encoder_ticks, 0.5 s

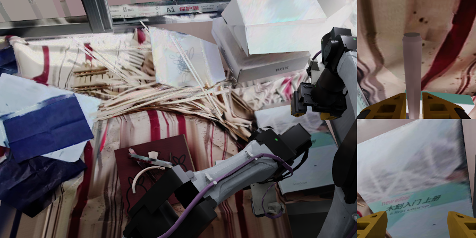R joints -14 122 105 -74 0 -2, 395 -330 106, -1 1 -100, -21 -98 0, 54. L joints -59 133 108 -59 -7 114, 262 -163 41, 16 -3 -99, -12 99 -5, 11. Camera -4 42 864, 48 -4 -88, -8 -100 0
1891,3434,3243,1206,2048,2024,54,1379,3560,3276,1377,1971,3350,11

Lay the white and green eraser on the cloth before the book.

1891,3434,3243,1206,2048,2024,55,1375,3585,3277,1379,1954,3360,0
